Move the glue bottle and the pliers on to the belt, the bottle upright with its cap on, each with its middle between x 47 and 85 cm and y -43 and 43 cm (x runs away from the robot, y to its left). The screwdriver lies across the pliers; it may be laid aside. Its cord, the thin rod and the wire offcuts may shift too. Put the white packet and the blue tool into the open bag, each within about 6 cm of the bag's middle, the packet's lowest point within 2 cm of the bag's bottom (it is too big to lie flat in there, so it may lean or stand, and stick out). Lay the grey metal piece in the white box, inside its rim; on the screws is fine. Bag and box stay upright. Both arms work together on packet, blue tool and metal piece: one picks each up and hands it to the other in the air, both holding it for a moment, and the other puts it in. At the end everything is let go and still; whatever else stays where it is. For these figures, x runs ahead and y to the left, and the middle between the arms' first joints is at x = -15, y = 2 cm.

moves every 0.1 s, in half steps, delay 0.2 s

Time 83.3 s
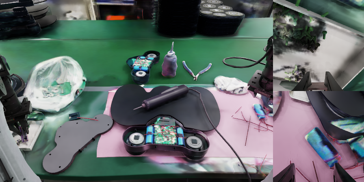C541 R607619375527593527570501428043 L403632350506599486592500540017

R503496497500564492540
R503496495500564490531
R504496493500564490511
R502498490500564490506
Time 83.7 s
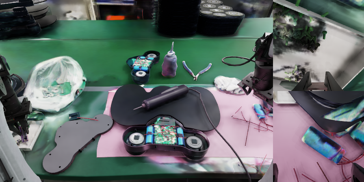C541 R607621376533592520551501414082 L403632350506599486592500540017

R503498488498564489500
R503500486498558491500
R503502484496552491500
R504504480494546490500
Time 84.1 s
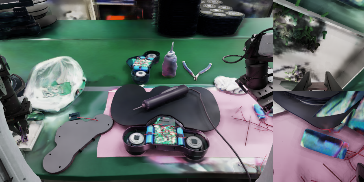C541 R606623377541591511522502402093 L403632350506599486592500540017

R504504482494540490500
R503504484493534492500
R503500484493530492500
R503494484492520492500
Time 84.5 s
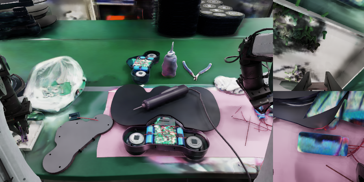C541 R606626377543590503502502400093 L403632350506599486592500540017

R502490482491514494500
R500488484491508494500
R501488486491506494500
R501488486491504494500
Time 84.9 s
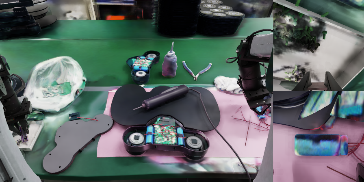C541 R607628377544590499493503400093 L403632350506599486592500540017

R501488486491504494500
R499490485491502496500
R499494487492502498500
R500498490494500499500
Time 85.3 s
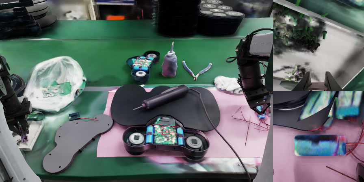C541 R607626377546589498491502400093 L403632350506599486592500540017

R500502492
R501502496
hold
hold
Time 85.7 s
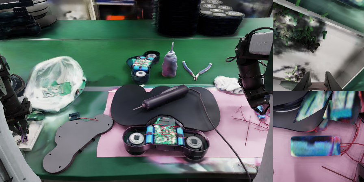C541 R607626376547588495491500400093 L403632350506599486592500540017

R511518498
R521528497
R523532497
R524538501
R525538506
R523534507
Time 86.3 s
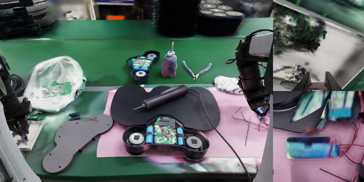C541 R608628375546588494491498400093 L403632350506599486592500540017

R519528508
R517526508
R514526509
R515530507
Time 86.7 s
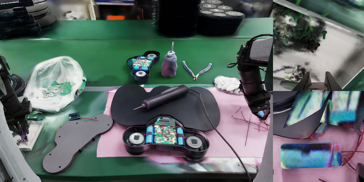C541 R609631374546588493490497401093 L403632350506599486592500540017

R515530505
R515528505
R513520505
R511516506
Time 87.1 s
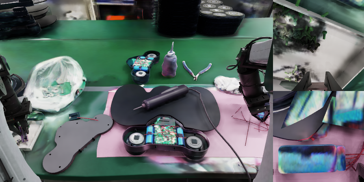C541 R610634375546588493491497400093 L403632350506599486592500540017

R511512506
R511512506
R511512505
R509512504
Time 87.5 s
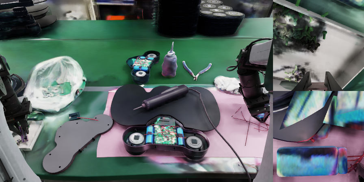C541 R610635375546588494491498400093 L403632350506599486592500540017

R507510504
R505506503
R502504502
R498504500
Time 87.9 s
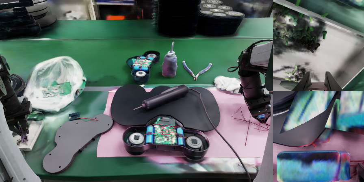C541 R611636375547588495491499400093 L403632350506599486592500540017

R496504499
R496504499
R497504497
R497504497
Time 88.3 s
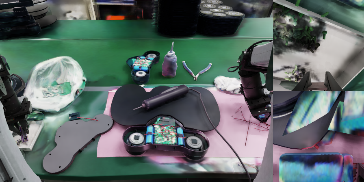C541 R612636375547588496491500400093 L403632350506599486592500540017

R497504497
R497504497
R496504499
R497504497498500502463 L500500500500500500527
R497504497498500502463 L500498500500500500527
R497504497498500502481 L500496500500500500519
R497504497499500504485 L500496500
R497504497497500503485 L500470500
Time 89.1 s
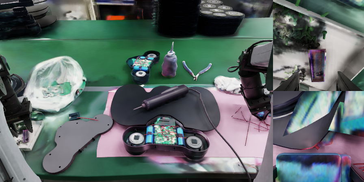C541 R612636376548588496491500400072 L403632350506599486592500540043

R497504497499500504485 L500444500
R486482499 L508410502504502499500
R476460499 L518390500507504497500
R470432497 L540398503515508495500
